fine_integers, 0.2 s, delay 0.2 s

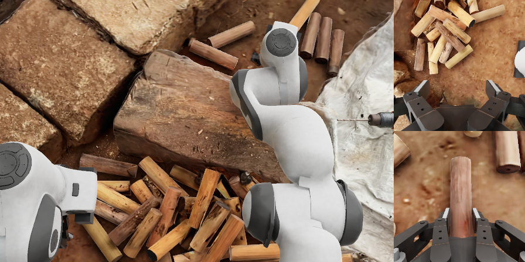R 826 -247 -41, 28 -9 -96, -28 -96 0, 32. L 327 206 331, 0 -3 -100, -100 -2 0, 85. Camera 144 -42 1326, 33 1 -94, 2 -100 0
82594,-24726,-4098,30312,-4337,4560,3157,32674,20596,33096,22267,-21896,304,8496

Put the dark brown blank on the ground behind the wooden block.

82670,-24680,-4103,30334,-4314,4588,605,32671,20596,33092,22267,-21895,303,8497
